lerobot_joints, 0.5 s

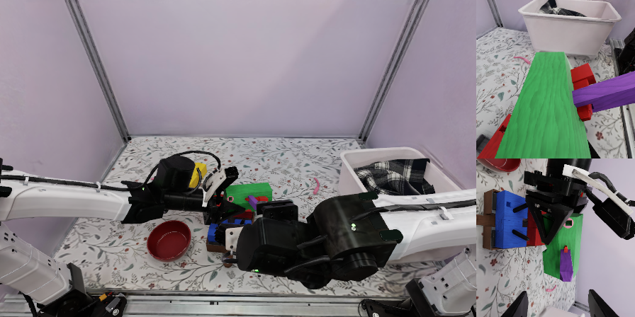R joints 92 93 83 -55 52 -21, 113 -35 246, 79 29 -54, 56 2 83, 57. L joints -52 85 44 16 22 6, 207 20 175, 21 -90 -39, -97 -25 5, 44. Camera -172 9 649, 77 2 -64, 2 -100 -1
{"right_j1.pos": 92.3, "right_j2.pos": 93.0, "right_j3.pos": 83.0, "right_j4.pos": -55.2, "right_j5.pos": 52.3, "right_j6.pos": -20.7, "right_grip.pos": 60, "left_j1.pos": -52.3, "left_j2.pos": 84.7, "left_j3.pos": 43.6, "left_j4.pos": 15.9, "left_j5.pos": 21.5, "left_j6.pos": 5.8, "left_grip.pos": 46}

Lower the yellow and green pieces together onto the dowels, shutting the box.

{"right_j1.pos": 91.0, "right_j2.pos": 92.8, "right_j3.pos": 82.2, "right_j4.pos": -53.5, "right_j5.pos": 55.3, "right_j6.pos": -22.5, "right_grip.pos": 62, "left_j1.pos": -52.2, "left_j2.pos": 84.7, "left_j3.pos": 44.1, "left_j4.pos": 15.9, "left_j5.pos": 21.7, "left_j6.pos": 5.8, "left_grip.pos": 0}
